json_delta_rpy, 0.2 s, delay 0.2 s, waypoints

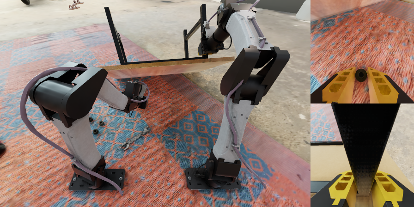R 530 -259 250, 58 8 -81, 14 -99 0, 21. L 408 72 17, 71 -25 -65, -33 -94 0, 23. Camera -83 3 546, 66 -1 -75, -1 -100 0

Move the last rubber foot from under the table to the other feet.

{"right": {"position": {"x": 1.0, "y": -0.3, "z": -0.3}, "rotation": {"roll": 0.4, "pitch": -0.8, "yaw": -0.3}, "grip": 0.00}, "left": {"position": {"x": -0.1, "y": 1.6, "z": 2.0}, "rotation": {"roll": 0.1, "pitch": 0.1, "yaw": 1.1}, "grip": 0.00}}
